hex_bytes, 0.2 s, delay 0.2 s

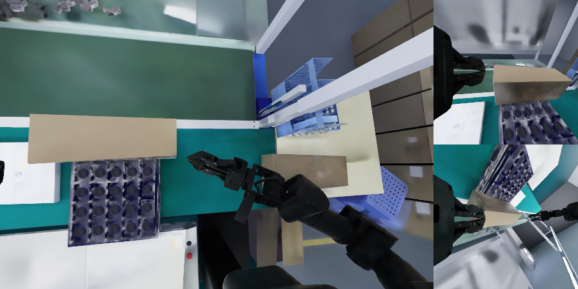R 38 581 21, -90 28 34, 1 -76 65, 0. L -422 551 0, 21 50 84, -2 86 -51, 0. Camera 875, 19 98 11, 98 -19 0

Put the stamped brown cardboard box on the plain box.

8068048147E880A7FCFFF7E1808800800800800FFF
